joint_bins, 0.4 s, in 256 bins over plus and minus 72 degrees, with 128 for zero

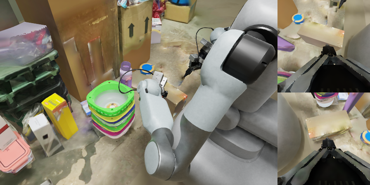R joints -81 36 19 99 10 -6 -46, 300 -229 197, 25 62 -75, 93 -37 0, 0. L joints 53 -55 13 -102 0 29 41, 322 -24 202, 13 -66 -74, -98 -21 0, 0. Camera -55 651 1053, 42 -51 -74, -77 -64 0

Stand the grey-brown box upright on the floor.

132 135 121 120 122 132 130 0 128 125 132 138 131 119 127 0
